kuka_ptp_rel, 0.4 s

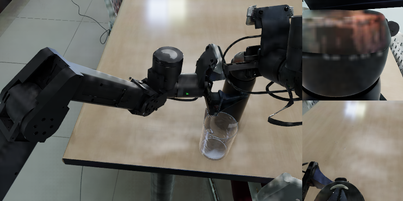R joints 15 80 62 -9 -3 -3, 427 -176 227, 83 30 -47, 33 -94 0, 0. L joints -39 137 92 41 39 3, 425 -171 136, 22 -97 -5, -98 -22 0, 65. Camera -62 -50 599, 66 11 -75, 17 -99 0

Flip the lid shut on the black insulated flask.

R: PTP_REL {A1 0.08, A2 -0.09, A3 0.69, A4 -0.43, A5 0.10, A6 0.01}
L: PTP_REL {A1 0.02, A2 -0.01, A3 0.08, A4 0.08, A5 0.11, A6 -0.02}
L: GRIP(31.2)
